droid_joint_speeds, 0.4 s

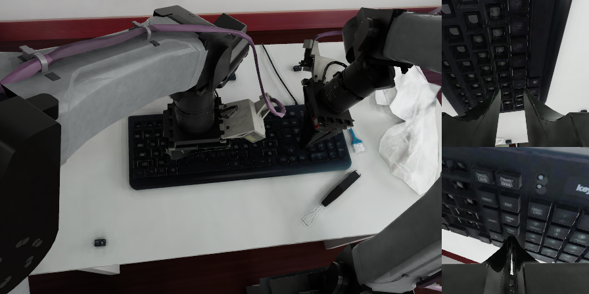R joints -14 105 65 -54 -20 -13, 268 -244 32, 2 34 -94, -3 -94 -34, 0. L joints -42 118 90 -63 5 51, 275 -5 47, -7 -5 -100, -100 6 7, 26. Camera 45 -1 558, 40 -14 -91, -16 -98 8

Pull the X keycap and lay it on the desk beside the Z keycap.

[0.00, 0.00, 0.00, 0.00, 0.00, 0.00, 1.00, 0.01, 0.00, 0.01, 0.00, 0.00, 0.01, 0.70]
